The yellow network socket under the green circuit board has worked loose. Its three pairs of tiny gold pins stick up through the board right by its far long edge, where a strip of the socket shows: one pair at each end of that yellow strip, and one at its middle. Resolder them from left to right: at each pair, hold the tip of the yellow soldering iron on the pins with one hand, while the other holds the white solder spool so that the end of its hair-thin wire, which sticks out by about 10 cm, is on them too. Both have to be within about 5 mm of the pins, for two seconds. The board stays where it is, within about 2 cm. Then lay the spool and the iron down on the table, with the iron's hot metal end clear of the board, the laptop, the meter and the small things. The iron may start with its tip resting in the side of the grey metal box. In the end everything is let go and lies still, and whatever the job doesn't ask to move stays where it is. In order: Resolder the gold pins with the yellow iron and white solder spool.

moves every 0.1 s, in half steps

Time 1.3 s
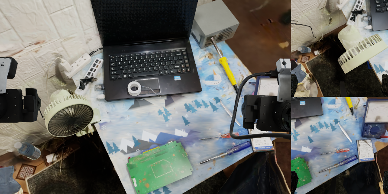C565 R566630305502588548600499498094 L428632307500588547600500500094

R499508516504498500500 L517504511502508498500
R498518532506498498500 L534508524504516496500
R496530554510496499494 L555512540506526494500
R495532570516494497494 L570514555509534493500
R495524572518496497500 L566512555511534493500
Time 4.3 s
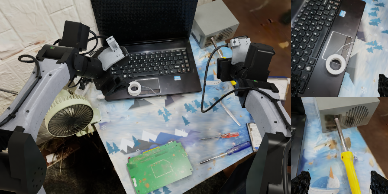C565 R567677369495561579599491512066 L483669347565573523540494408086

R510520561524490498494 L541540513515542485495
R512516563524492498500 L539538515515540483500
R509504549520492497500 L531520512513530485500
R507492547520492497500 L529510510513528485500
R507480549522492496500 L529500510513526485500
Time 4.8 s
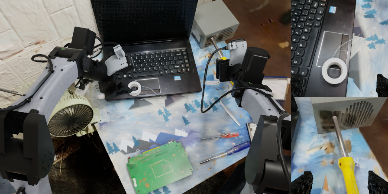C565 R569685375493557582599491514062 L486679348570570515524497403083

R507482551522494496500 L527504512511524487500
R507488545518494497500 L526510508507522486500
R505488538516494497500 L524508504505520488500
R505486536516494497500 L524504502505518488500
R507484537516494497500 L522502502503518488500
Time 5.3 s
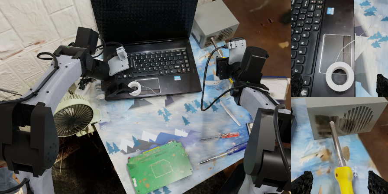C565 R569687379493553584598489515062 L488682350572568512515501401083

R507486537516494499500 L524504500503516488500
R506486534514494499500 L522506498501516488500
R504482528514494499500 L521502491497512490500
R502480524512494499500 L519498493497510490500
R500478522512496497500 L519492493497510490500
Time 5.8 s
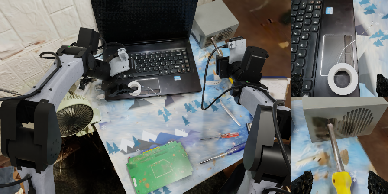C565 R570688381492551585598489516062 L489684351573567510511503401083

R503480520510496497500 L519492491497508490500
R503480520510496499500 L517492491497508490500
R503482520510496499500 L517494489495508490500
R503482520510496499500 L517496487495508490500
R503482520510496499500 L517496489495508490500
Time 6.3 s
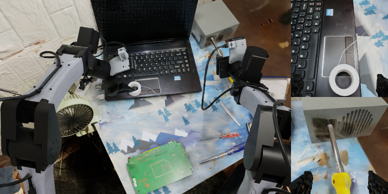C565 R570688381492551586598489516062 L489684351574567510511504401083

R503482520510496499500 L517496489495506490500
R503482520510496499500 L515496487493506489500
R501484516508498499500 L515496489495506492500
R499488508506498498500 L515496489493506491500
R500494504 L515496489495506492500
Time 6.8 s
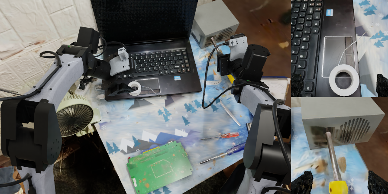C565 R570686383491548587598488516062 L489684351574567510510504401083

L515496489495506492500
L515496489495506492500
L515496489493506491500
L515496489493506491500
L515496491495506492500
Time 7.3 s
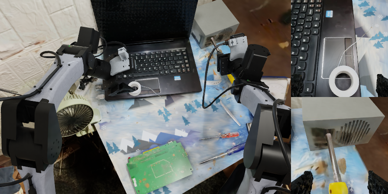C565 R570685384491547588598487517062 L489683351574566510510504401083

L513498491495506492500
L511498491494506494500
L511498491494506494500
L511498491494504494500
L511496491494504494500
L511496491494504494500
R500512502 L513508489494504494500
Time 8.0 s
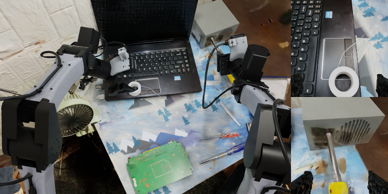C565 R570686384491547588598487517062 L490684351575566510510504401083

R502524504 L517520489494504496500
R502540506 L521536487494504496500
R502544506 L521548485494504496500
R504538506502498500500 L519554487494502498500
R502524504 L515542493
